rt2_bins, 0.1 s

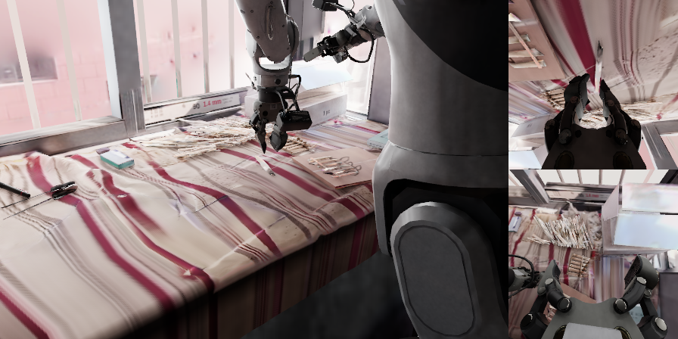R 459 -243 224, 82 13 -56, 14 -99 -3, 121. L 389 -12 49, 0 -1 -100, 35 94 -1, 17. Camera -286 621 397, 69 -60 -40, -65 -76 1

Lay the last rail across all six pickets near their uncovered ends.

0 128 128 128 128 128 128 0 130 130 126 128 128 126 217
